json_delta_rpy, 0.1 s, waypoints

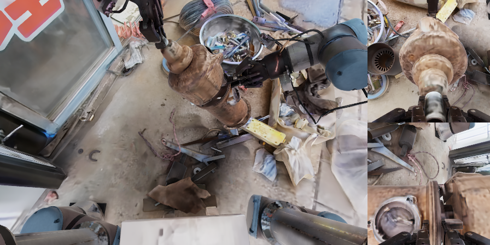R 448 -147 276, 1 80 -60, 5 60 80, 19. L 460 74 431, -1 -16 -99, -100 4 1, 27. Camera 79 4 754, 41 1 -91, 2 -100 -1

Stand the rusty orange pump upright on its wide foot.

{"right": {"position": {"x": 2.1, "y": 5.9, "z": 3.0}, "rotation": {"roll": 0.1, "pitch": -0.4, "yaw": -0.1}, "grip": 0.00}, "left": {"position": {"x": 1.7, "y": 3.0, "z": 3.9}, "rotation": {"roll": -0.1, "pitch": -0.4, "yaw": 0.0}, "grip": 0.00}}
